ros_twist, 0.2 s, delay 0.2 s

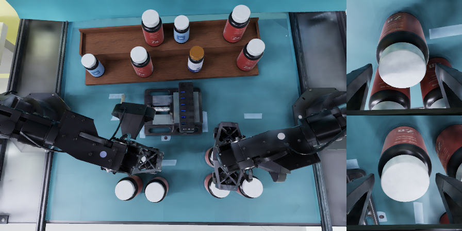R -121 -109 114, 0 -1 -100, -100 9 0, 65. L -124 119 115, 0 1 -100, -14 -99 -1, 66. Camera -133 4 676, 22 3 -97, -1 -100 -3

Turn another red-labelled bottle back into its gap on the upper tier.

right_twist: {linear: {x: 0.000, y: 0.000, z: 0.000}, angular: {x: 0.00, y: 0.00, z: 0.00}}
right_gripper: {position: 0.066}
left_twist: {linear: {x: 0.000, y: 0.000, z: 0.000}, angular: {x: 0.00, y: 0.00, z: 0.00}}
left_gripper: {position: 0.066}
